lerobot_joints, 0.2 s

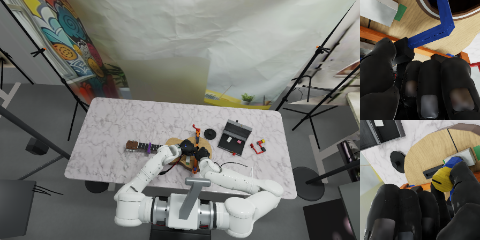R joints -51 -40 13 -129 -79 23 62, 368 -110 149, -1 0 -100, -97 -24 1, 24, tips 19 -136 208, 31 -154 192, 12 -122 113, 25 -126 115, 25 -115 98. L joints 77 -69 -53 -99 67 -20 -29, 408 -41 121, -28 -42 -87, 86 -51 -3, 15, tips -8 153 187, 1 165 190, -9 130 109, -4 126 98, 9 126 85. Camera -80 13 1416, 50 3 -87, 7 -100 0
{"right_j1.pos": -50.6, "right_j2.pos": -40.4, "right_j3.pos": 13.4, "right_j4.pos": -128.5, "right_j5.pos": -79.3, "right_j6.pos": 22.7, "right_j7.pos": 61.7, "right_grip.pos": 26, "right_thumb_x.pos": 19.2, "right_thumb_y.pos": -136.1, "right_thumb_z.pos": 207.8, "right_index_x.pos": 30.8, "right_index_y.pos": -154.5, "right_index_z.pos": 192.1, "right_middle_x.pos": 12.3, "right_middle_y.pos": -121.8, "right_middle_z.pos": 112.7, "right_ring_x.pos": 25.3, "right_ring_y.pos": -125.8, "right_ring_z.pos": 114.8, "right_little_x.pos": 25.1, "right_little_y.pos": -115.0, "right_little_z.pos": 98.0, "left_j1.pos": 76.7, "left_j2.pos": -69.3, "left_j3.pos": -53.3, "left_j4.pos": -99.2, "left_j5.pos": 66.6, "left_j6.pos": -20.0, "left_j7.pos": -29.0, "left_grip.pos": 16, "left_thumb_x.pos": -8.2, "left_thumb_y.pos": 153.5, "left_thumb_z.pos": 187.0, "left_index_x.pos": 1.2, "left_index_y.pos": 165.3, "left_index_z.pos": 189.9, "left_middle_x.pos": -8.6, "left_middle_y.pos": 130.1, "left_middle_z.pos": 108.9, "left_ring_x.pos": -4.0, "left_ring_y.pos": 126.4, "left_ring_z.pos": 97.5, "left_little_x.pos": 8.6, "left_little_y.pos": 125.7, "left_little_z.pos": 85.1}

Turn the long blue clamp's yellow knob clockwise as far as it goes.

{"right_j1.pos": -50.6, "right_j2.pos": -40.4, "right_j3.pos": 13.4, "right_j4.pos": -128.5, "right_j5.pos": -79.3, "right_j6.pos": 22.7, "right_j7.pos": 61.7, "right_grip.pos": 55, "right_thumb_x.pos": 19.0, "right_thumb_y.pos": -136.0, "right_thumb_z.pos": 207.9, "right_index_x.pos": 30.3, "right_index_y.pos": -156.0, "right_index_z.pos": 193.3, "right_middle_x.pos": 12.3, "right_middle_y.pos": -121.8, "right_middle_z.pos": 112.7, "right_ring_x.pos": 25.3, "right_ring_y.pos": -125.8, "right_ring_z.pos": 114.8, "right_little_x.pos": 25.1, "right_little_y.pos": -115.0, "right_little_z.pos": 98.0, "left_j1.pos": 76.7, "left_j2.pos": -69.2, "left_j3.pos": -53.4, "left_j4.pos": -99.1, "left_j5.pos": 66.7, "left_j6.pos": -19.9, "left_j7.pos": -28.9, "left_grip.pos": 0, "left_thumb_x.pos": -8.8, "left_thumb_y.pos": 154.1, "left_thumb_z.pos": 186.7, "left_index_x.pos": 1.0, "left_index_y.pos": 165.8, "left_index_z.pos": 190.2, "left_middle_x.pos": -8.6, "left_middle_y.pos": 130.1, "left_middle_z.pos": 108.9, "left_ring_x.pos": -3.9, "left_ring_y.pos": 126.4, "left_ring_z.pos": 97.6, "left_little_x.pos": 8.6, "left_little_y.pos": 125.7, "left_little_z.pos": 85.1}
